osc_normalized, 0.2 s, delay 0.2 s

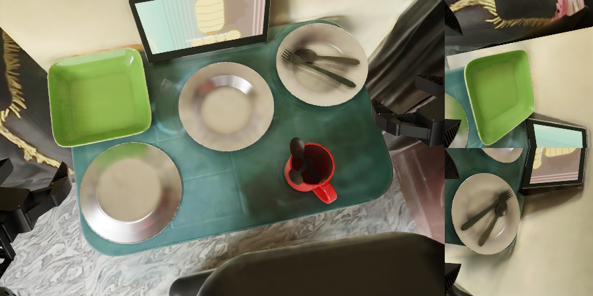R 370 -322 143, 77 24 -59, 29 -96 -1, 94. L 366 331 135, 78 -24 -59, -27 -96 3, 94. Camera 149 43 783, 26 -5 -96, -20 -98 0

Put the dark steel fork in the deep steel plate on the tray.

[0.223, 0.129, -0.150, -0.127, 0.176, 0.274, -0.06, 0.000, 0.000, 0.000, 0.000, 0.000, 0.000, -1.00]
